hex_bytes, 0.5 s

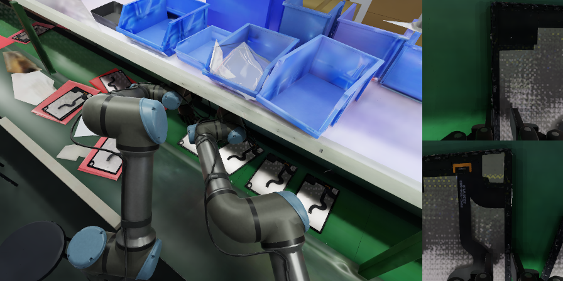R 15 963 766, -19 97 14, 78 23 -58, 21. L -99 963 847, 18 97 -13, 79 -22 -57, 20. Camera 975, 0 78 62, 100 0 0

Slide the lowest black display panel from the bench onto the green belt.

80080781E800800800C368007F9828800800800C41
